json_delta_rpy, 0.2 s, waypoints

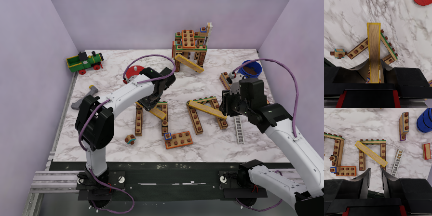R 266 -222 178, 68 18 -71, 22 -98 -4, 32. L 311 108 108, 29 35 -89, 81 -59 3, 31. Camera -107 49 848, 48 -1 -88, -1 -100 0

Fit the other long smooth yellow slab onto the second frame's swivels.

{"right": {"position": {"x": 3.9, "y": -1.5, "z": 0.2}, "rotation": {"roll": -0.2, "pitch": -3.5, "yaw": 2.5}, "grip": 0.38}, "left": {"position": {"x": -8.1, "y": -5.4, "z": -7.7}, "rotation": {"roll": 1.8, "pitch": 0.6, "yaw": 0.4}, "grip": 0.00}}
